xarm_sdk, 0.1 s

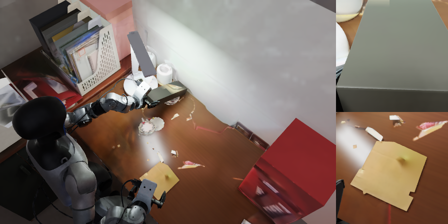R 160 -277 185, 74 34 -58, 38 -92 -6, 82. L 454 45 118, 85 -2 -53, -2 -100 0, 69. Camera -19 -541 1154, 38 39 -84, 71 -70 0
right.set_servo_cartesian([159.7, -277.1, 184.5, -173.7, -54.6, 17.2])
right.set_gripper_position(850)
left.set_servo_cartesian([454.0, 44.9, 117.9, -180.0, -57.8, -1.4])
left.set_gripper_position(716)

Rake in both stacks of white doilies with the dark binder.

right.set_servo_cartesian([159.7, -277.2, 184.5, -173.8, -54.6, 17.3])
left.set_servo_cartesian([457.9, 44.2, 115.0, -179.3, -57.8, -2.0])
left.set_gripper_position(614)
